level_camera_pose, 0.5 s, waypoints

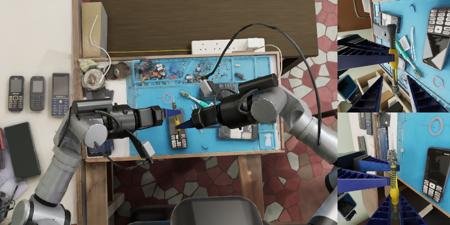R 37 1295 79, -81 58 -11, 57 82 7, 13. L 21 1294 114, 81 57 11, -57 82 -8, 41. Camera 1417, 0 100 9, 100 0 0
R509824270419558489557582507013 L505824279581557511443582492041

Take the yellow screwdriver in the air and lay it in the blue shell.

R509824270419558489557582507000 L506824279581558511443582492000
